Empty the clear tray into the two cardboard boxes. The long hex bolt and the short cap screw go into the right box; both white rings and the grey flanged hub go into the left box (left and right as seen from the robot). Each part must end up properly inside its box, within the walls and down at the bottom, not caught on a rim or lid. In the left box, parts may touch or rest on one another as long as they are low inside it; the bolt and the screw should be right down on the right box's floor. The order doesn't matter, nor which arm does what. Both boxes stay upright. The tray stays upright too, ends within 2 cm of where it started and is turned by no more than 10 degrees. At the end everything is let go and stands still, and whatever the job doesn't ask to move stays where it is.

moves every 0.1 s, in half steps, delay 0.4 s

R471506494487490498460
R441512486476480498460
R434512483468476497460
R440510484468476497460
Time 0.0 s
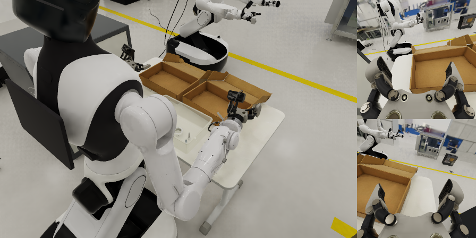C544 R580673456552497585584484448127e501675337 L452672556567494574573517434126e357675450

R447508484470476496460
R449510483470476496460
R453508486470476496475
R454508488470476496488
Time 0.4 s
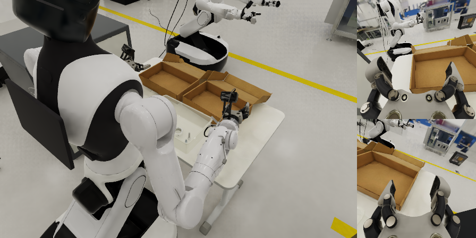C544 R569676454540512591590475463078e503671330 L452672556567494574573517434126e357675450

R455508487469476495500
R455508487469476495500
R456508488470476496500
R457508490470476496500
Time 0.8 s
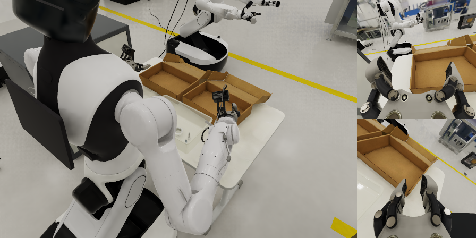C544 R557678451523535591594468489031e510663323 L452672556567494574573517434126e357675450

R457510490470476496500
R457510490470476496500
R457510490470476496500
R457510490470476496500
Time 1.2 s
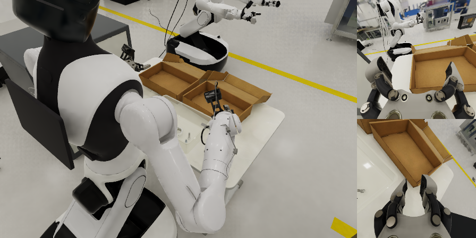C544 R549681448510552585593466510030e517658321 L452672556567494574573517434126e357675450

R457510490470476496500
R456512491468474497500
R456514491470474496500
R457516490470476496500
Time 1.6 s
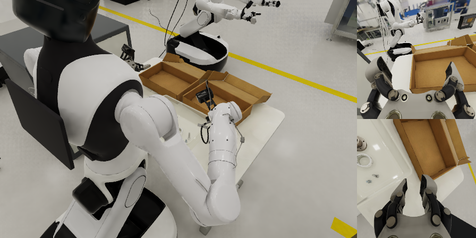C544 R539684446496571570588470536030e527652325 L452672556567494574573517434126e357675450

R454518488470476496500
R451520491470476496500
R451524491471476498500e533486557
R455524494474478499500e532478551
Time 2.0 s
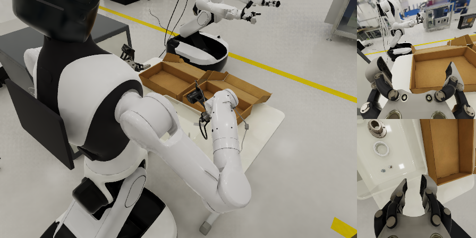C544 R530687443487586550580479557030e534649334 L452672556567494574573517434126e357675450

R472520491480486498500
R477520497487490498500
R483522498493492500500
R486520499493494500500e516478512
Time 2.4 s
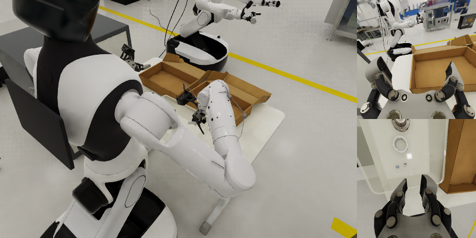C544 R520692441482594529569491572030e539649344 L452672556567494574573517434126e357675450

R489516497495496499500e522468510
R495512496495496499500
R494514497
R493512500496498500500
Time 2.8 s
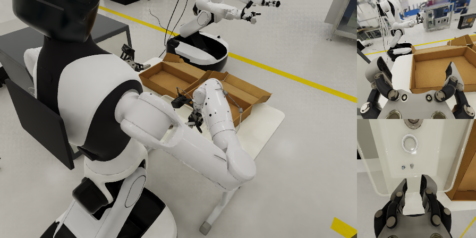C544 R517695440481596522564496576030e541649349 L452672556567494574573517434126e357675450

R490514499495496499500e515478514
R493510500e519468512
R503504498
R503502498
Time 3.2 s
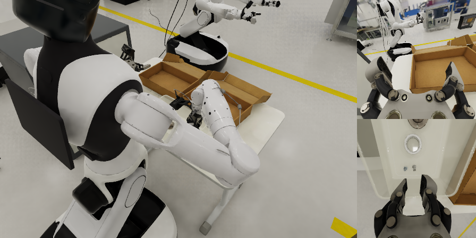C544 R515698440481596518563498578030e543645351 L452672556567494574573517434126e357675450

hold
hold
R502520503
R502538508
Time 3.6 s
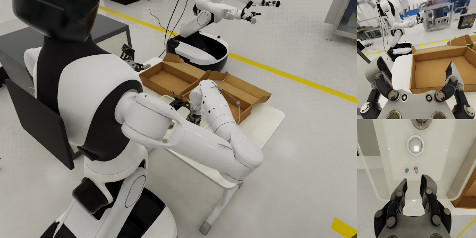C544 R514699440481597516561499579030e545642352 L452672556567494574573517434126e357675450

R499544505
R499534505e503496510
R496528505e505490509
R499520503
R498518501
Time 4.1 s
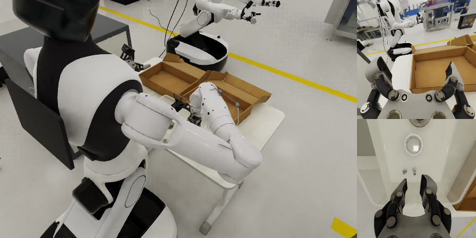C544 R514705441481597517562499579030e545643353 L452672556567494574573517434126e357675450

R497516502
R496516500
R494516501
R495514503
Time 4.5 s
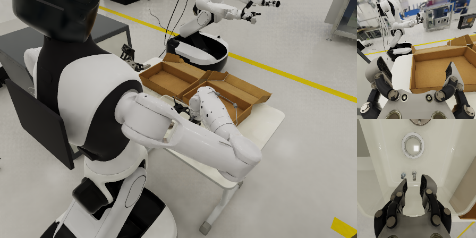C544 R514709442481597517562499579030e545643354 L452672556567494574573517434126e357675450

R496510500e503494505
R498504501e505490504
hold
hold
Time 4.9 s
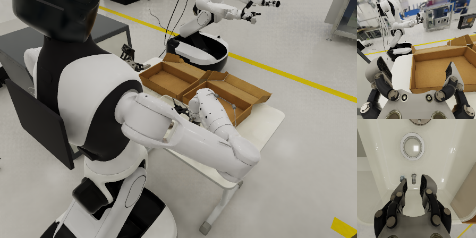C544 R514712442481597516562499579030e544644355 L452672556567494574573517434126e357675450

hold
hold
R502500499500500500469
R500500500500500500469
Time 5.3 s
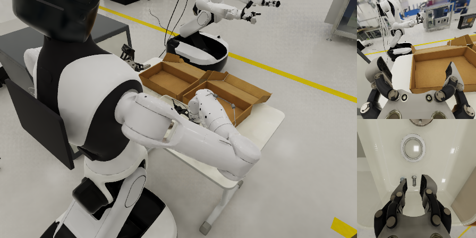C544 R513713442481597516561499579030e545643356 L452672556567494574573517434126e357675450

R500500500500500500482
R500500500500500500492
R500500500500500500492
R500500500500500500492
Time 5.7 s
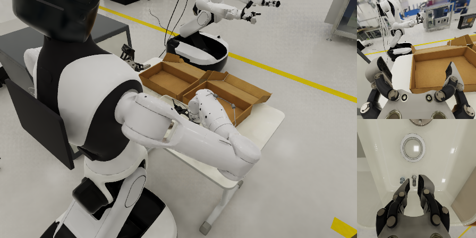C544 R513713442481597516562499579008e545643356 L452672556567494574573517434126e357675450

R500476500
R501452502
R507426512
R513416518
R521412527
R524414533e521450527
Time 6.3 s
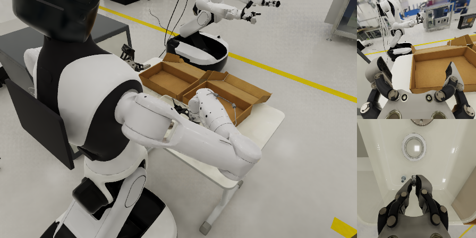C544 R513710442480597515562500579008e545642356 L452672556567494574573517434126e357675450

R514450524e516460519
R507484508
R500504496
hold
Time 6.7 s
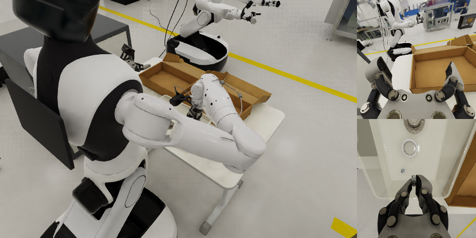C544 R516694445480597516562500579008e548637358 L452672556567494574573517434126e357675450

hold
hold
R517478525500510500492
R535456549500518500492
